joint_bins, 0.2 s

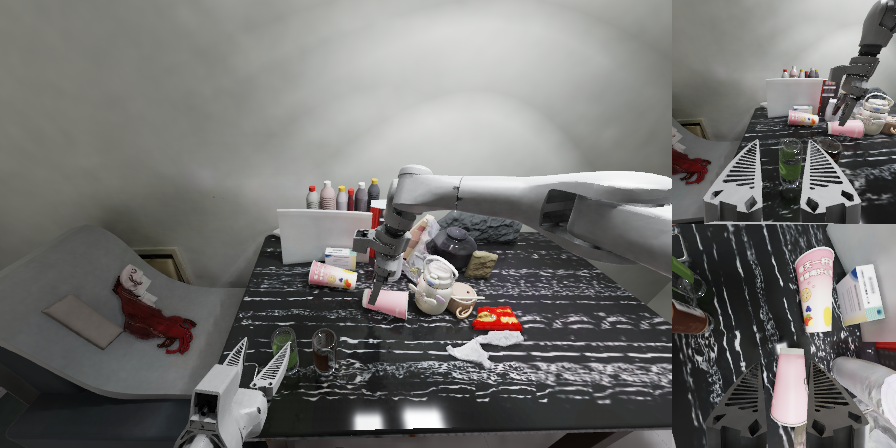R joints 33 -31 -95 -85 33 -63 47, 576 -95 99, 9 11 -99, 97 -25 6, 83. L joints 123 6 5 -149 3 6 1, 346 173 171, 93 -10 -34, -11 -99 0, 84. Base. Camera 46 26 676, 84 0 -54, 0 -100 0

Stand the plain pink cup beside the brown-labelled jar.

135 158 118 161 123 117 141 181 128 128 128 128 128 128 128 181 128 128 128
